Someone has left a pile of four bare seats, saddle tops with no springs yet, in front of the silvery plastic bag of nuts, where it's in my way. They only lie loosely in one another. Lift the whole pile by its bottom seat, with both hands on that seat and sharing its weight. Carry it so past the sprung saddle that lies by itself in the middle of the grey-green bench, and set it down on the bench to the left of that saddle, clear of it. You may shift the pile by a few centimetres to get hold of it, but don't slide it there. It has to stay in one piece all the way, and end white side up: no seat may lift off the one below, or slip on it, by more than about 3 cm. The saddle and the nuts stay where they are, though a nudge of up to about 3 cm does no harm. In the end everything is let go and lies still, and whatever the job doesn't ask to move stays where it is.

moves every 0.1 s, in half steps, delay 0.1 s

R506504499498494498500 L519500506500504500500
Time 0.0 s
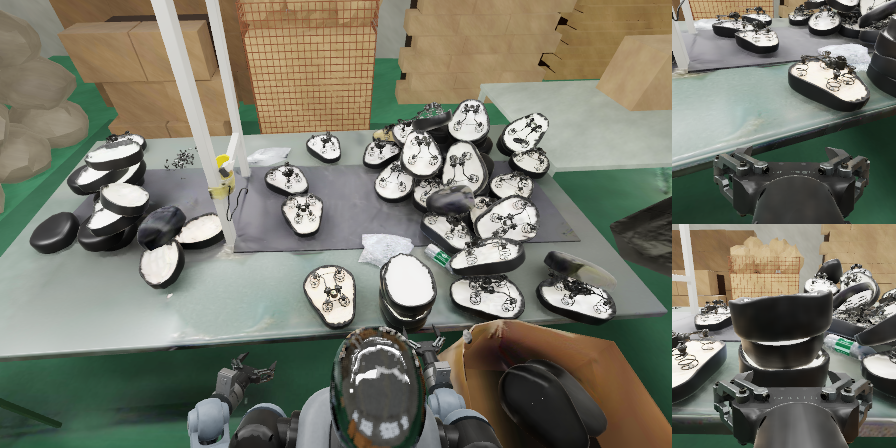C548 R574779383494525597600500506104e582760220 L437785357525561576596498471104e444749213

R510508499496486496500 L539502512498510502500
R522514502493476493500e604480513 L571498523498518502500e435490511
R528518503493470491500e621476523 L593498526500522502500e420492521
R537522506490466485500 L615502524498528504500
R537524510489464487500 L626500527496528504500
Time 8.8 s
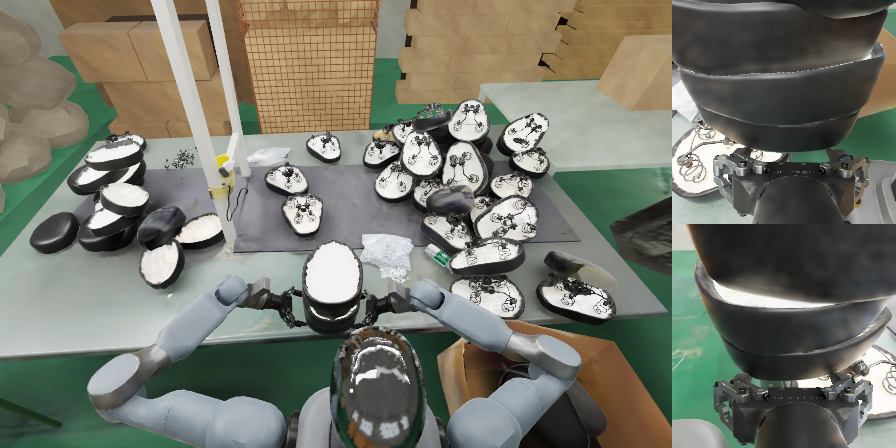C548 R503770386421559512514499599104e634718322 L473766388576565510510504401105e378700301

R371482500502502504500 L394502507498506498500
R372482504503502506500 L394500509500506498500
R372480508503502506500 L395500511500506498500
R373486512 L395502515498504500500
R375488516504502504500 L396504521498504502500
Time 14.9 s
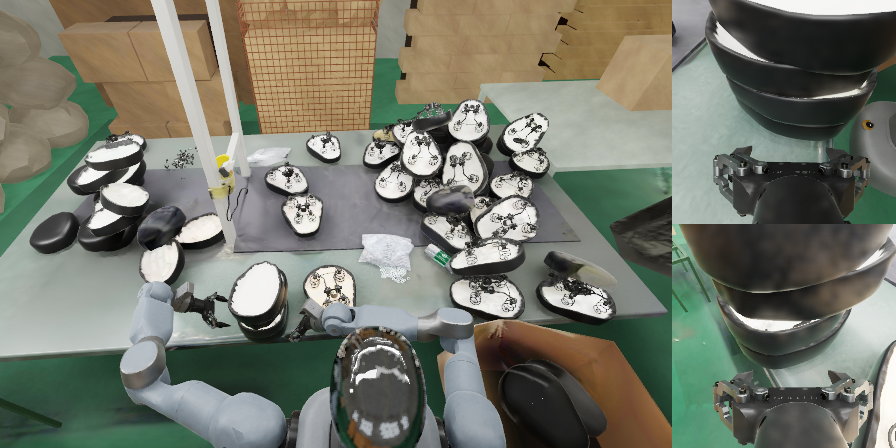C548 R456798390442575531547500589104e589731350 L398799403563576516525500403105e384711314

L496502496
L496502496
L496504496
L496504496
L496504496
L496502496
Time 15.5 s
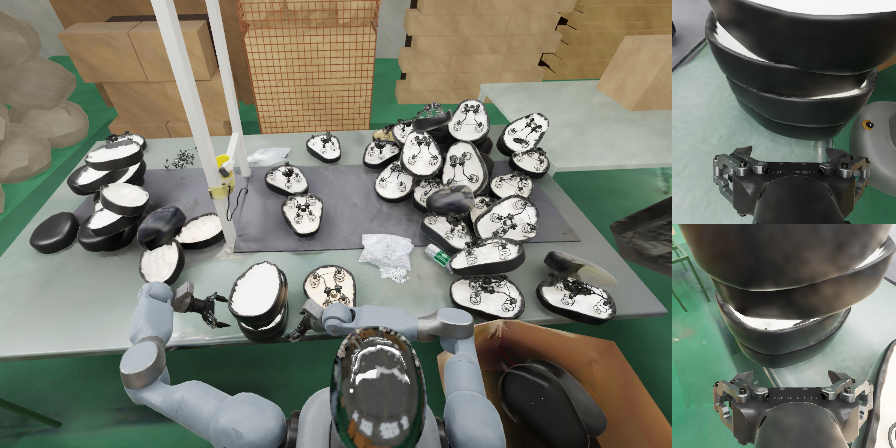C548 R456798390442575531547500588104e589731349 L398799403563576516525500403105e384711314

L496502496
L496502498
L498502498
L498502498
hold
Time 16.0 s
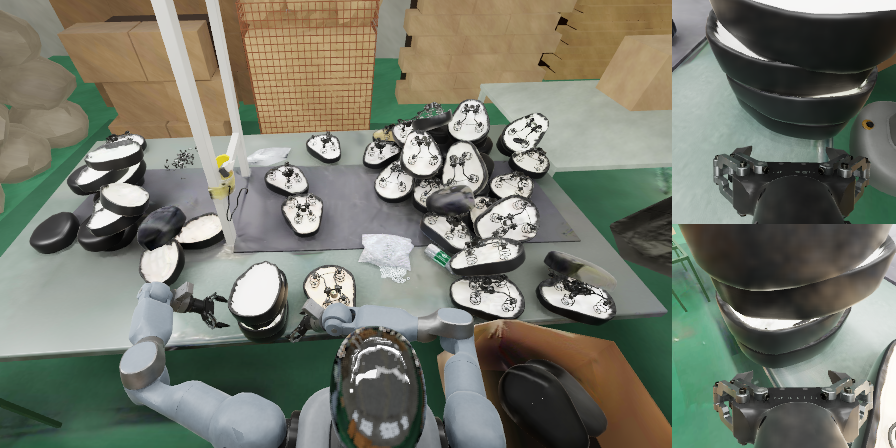C548 R456798390442575531547500588104e589731349 L397799403562576516525500403105e384711314

hold
hold
hold
hold
hold
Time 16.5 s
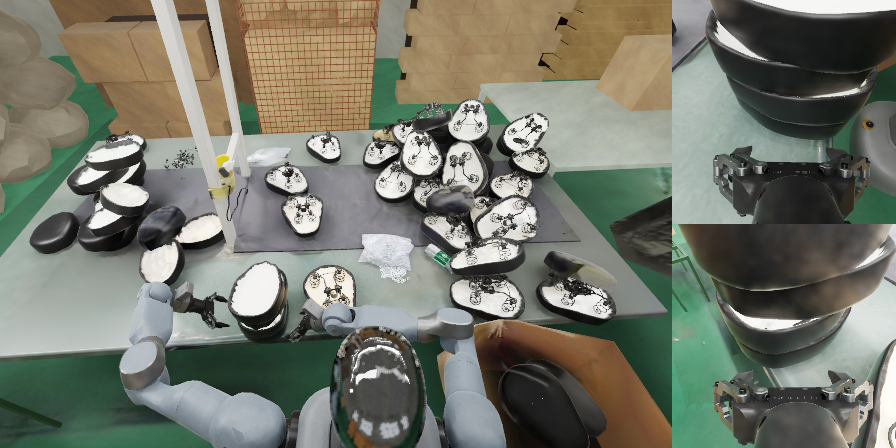C548 R456798390442575531547500588104e589731349 L397799403562576516525500403105e384711314

done
